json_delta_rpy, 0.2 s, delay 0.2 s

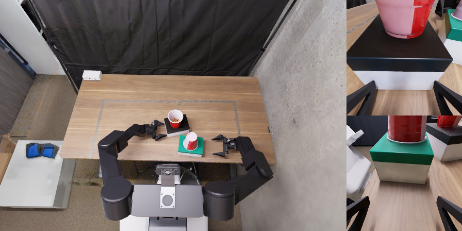R 379 -286 48, 0 94 -33, 100 0 0, 97. L 505 54 34, 22 -91 -34, -97 -24 3, 88. Camera -81 -23 1340, 47 1 -88, 2 -100 0

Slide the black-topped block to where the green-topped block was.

{"right": {"grip": 0.98}, "left": {"position": {"x": 6.7, "y": -19.5, "z": 0.0}, "rotation": {"roll": 0.0, "pitch": -0.2, "yaw": -0.5}}}
